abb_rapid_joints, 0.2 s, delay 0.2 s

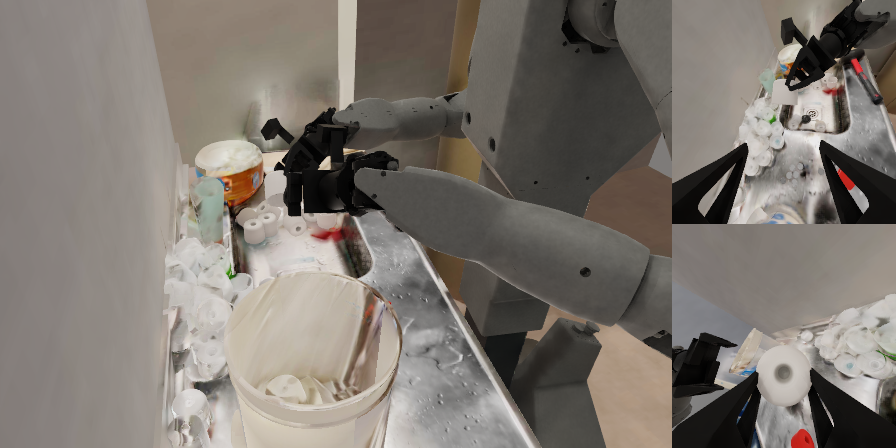R joints 4 -23 19 113 -72 -33 3, 521 -19 399, 59 79 -15, 42 -46 -78, 49. L joints 10 57 -26 -123 23 26 39, 478 121 452, 34 -76 -55, -94 -25 -24, 84. Torso joints -65. Base. Camera 546 841 909, -12 -81 -58, -99 15 0
T_ROB_R: MoveAbsJ [3.9,-23.3,18.9,112.7,-72.2,-33.4,2.8], vmax, fine, tool0;
T_ROB_R: g_MoveTo 48.9;
T_ROB_L: MoveAbsJ [9.6,57.2,-25.6,-122.6,22.7,26.4,39.4], vmax, fine, tool0;
T_ROB_L: g_MoveTo 83.7;
Set_torso [-65.0];
Set_base [0.0,0.0,0.0];

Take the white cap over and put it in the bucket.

T_ROB_R: MoveAbsJ [3.7,-23.7,19.2,112.7,-73.1,-32.6,2.4], vmax, fine, tool0;
T_ROB_R: g_MoveTo 8.0;
T_ROB_L: MoveAbsJ [10.9,51.2,-30.3,-119.7,18.0,21.5,37.1], vmax, fine, tool0;
T_ROB_L: g_MoveTo 85.0;
